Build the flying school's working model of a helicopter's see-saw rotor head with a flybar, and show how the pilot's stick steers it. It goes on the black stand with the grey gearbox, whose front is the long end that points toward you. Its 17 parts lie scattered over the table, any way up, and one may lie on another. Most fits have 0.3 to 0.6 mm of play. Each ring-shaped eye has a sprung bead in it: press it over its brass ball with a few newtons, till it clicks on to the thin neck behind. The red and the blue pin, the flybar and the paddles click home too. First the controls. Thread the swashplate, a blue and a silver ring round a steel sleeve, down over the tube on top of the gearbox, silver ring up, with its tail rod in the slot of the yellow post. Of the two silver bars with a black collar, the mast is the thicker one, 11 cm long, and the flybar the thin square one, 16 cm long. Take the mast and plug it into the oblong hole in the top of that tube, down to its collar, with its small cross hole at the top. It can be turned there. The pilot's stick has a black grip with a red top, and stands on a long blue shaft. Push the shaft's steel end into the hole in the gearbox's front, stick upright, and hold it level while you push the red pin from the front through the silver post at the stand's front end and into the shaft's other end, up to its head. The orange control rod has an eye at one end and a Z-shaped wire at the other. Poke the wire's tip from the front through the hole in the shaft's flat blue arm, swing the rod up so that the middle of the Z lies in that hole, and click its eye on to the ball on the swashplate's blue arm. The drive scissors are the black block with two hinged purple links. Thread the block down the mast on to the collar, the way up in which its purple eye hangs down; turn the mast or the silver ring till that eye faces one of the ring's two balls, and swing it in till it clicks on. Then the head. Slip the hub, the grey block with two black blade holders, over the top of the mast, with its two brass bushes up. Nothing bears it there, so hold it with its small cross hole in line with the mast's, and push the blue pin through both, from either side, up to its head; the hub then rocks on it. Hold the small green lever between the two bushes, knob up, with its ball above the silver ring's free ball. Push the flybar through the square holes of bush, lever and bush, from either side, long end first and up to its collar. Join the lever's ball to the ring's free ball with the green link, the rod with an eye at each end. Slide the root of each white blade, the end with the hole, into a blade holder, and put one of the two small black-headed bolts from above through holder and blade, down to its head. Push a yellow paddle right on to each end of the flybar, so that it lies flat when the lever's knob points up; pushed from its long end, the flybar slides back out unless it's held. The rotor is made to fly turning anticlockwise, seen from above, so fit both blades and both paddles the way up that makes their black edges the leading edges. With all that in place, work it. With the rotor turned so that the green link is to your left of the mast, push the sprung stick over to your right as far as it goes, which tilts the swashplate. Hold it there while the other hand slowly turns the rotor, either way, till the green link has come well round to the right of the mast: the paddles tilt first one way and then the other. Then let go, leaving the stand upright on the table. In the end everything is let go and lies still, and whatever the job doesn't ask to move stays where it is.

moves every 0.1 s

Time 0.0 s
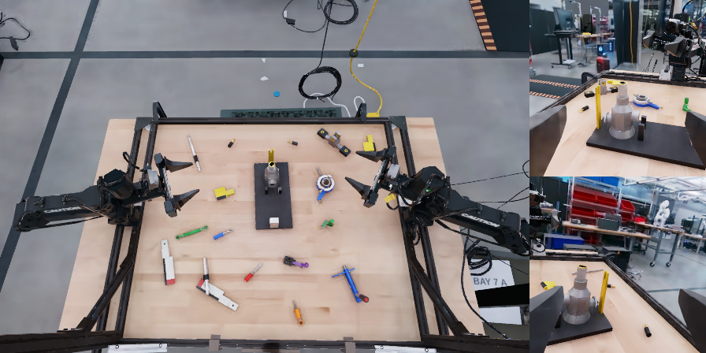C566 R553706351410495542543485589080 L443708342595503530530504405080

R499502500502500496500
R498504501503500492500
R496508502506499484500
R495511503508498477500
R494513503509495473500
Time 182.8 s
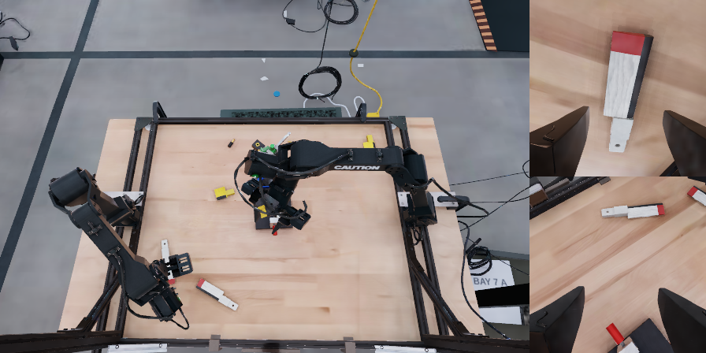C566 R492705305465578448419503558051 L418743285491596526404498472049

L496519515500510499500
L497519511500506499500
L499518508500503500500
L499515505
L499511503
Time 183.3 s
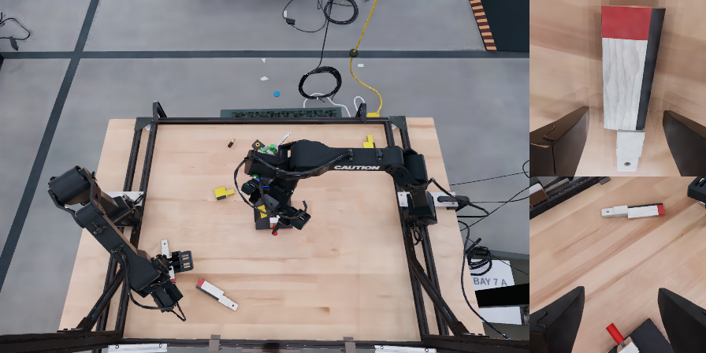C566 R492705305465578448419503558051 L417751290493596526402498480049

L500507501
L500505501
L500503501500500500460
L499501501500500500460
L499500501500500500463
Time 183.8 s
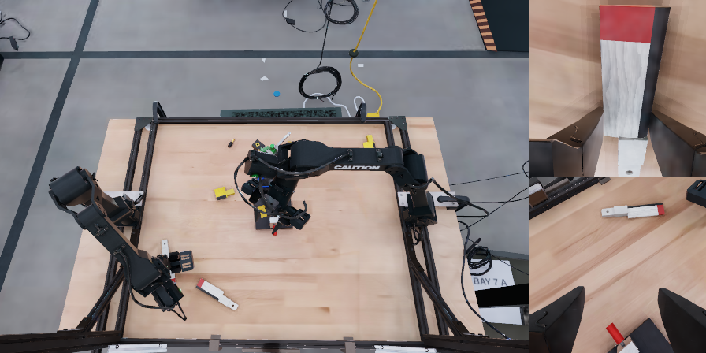C566 R492705305465578448419503558051 L417753291494596526402499480029

L499501500500500500471
L499501500500500500471
L499501500500500500471
L500494499
L500489498
L502481493
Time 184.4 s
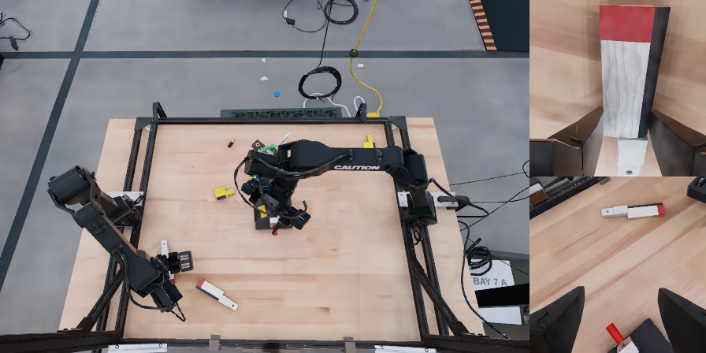C566 R492705305465578448419503558051 L417751290494596526402499480029

L502476493
L502477493
L501483495
L500492497
L501497499
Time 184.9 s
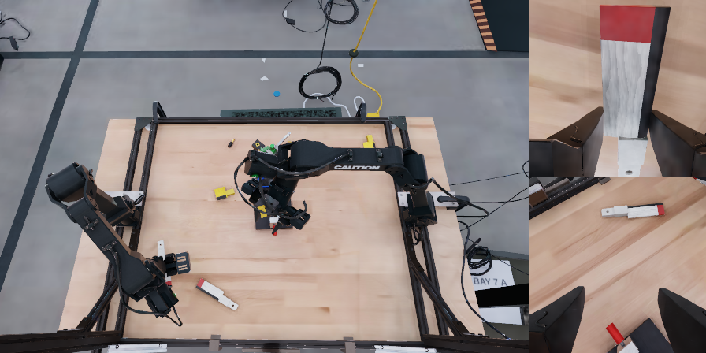C566 R492705305465578448419503558051 L417743287494596526402499480029

hold
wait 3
R500502497500505499500 L508501496498500497490
R500504496500509498500 L515502493496500493490
R501507494500518496500 L529501487492501485490
R502509492500524495500 L541500483489501479490
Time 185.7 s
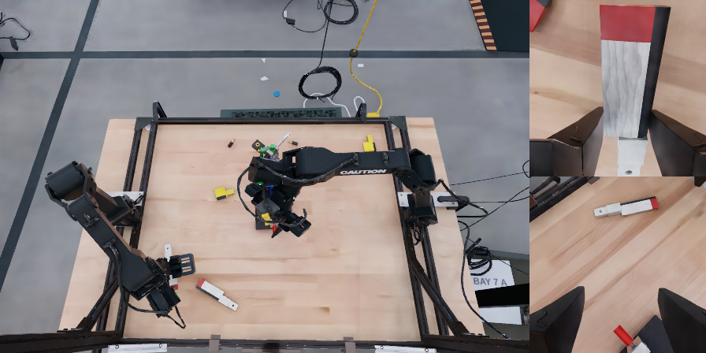C566 R492707303460580455430505571051 L425743284507598519403511480029

R503510491499529495500 L549497481488500476490
R503509491498530497500 L551493481488499475490
R504506492495531500500 L550491481490499476490
R505506493493531501500 L549491481493500478490
R506504494491530503500 L550492481495501480490
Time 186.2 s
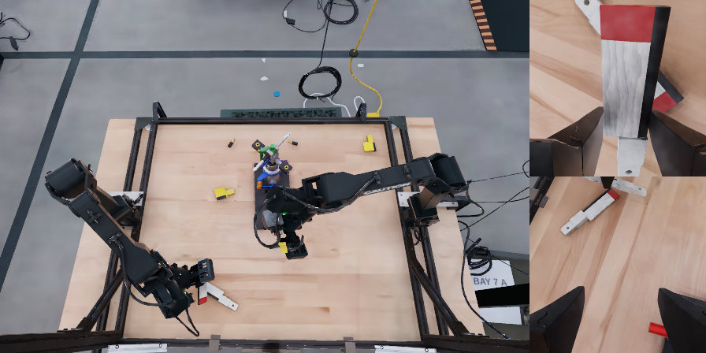C566 R495711299444579476475511596051 L450740274545589502414545475029

R507502495490530504500 L551493481497501481490
R509501496488529506500 L553491483498500480490
R510501496487528507500 L554488485498500479490
R511500498485526508500 L555485488499499478490
R512498498484525508500 L555483490499497477490
